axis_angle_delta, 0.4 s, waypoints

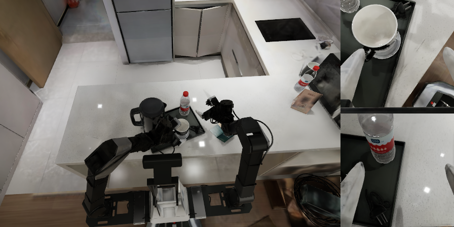R 463 -235 171, 78 44 -45, 49 -87 -1, 95. L 306 -67 178, 44 -61 -66, -81 -59 0, 100. Camera -107 -22 1022, 54 -1 -84, -6 -100 -2

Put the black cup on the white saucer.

right rotation: -0.10 -0.51 -0.85 0.1; gripper: 9.6
left position: -0.3 0.1 0.1; rotation: -0.05 -0.73 0.69 0.8; gripper: 10.0
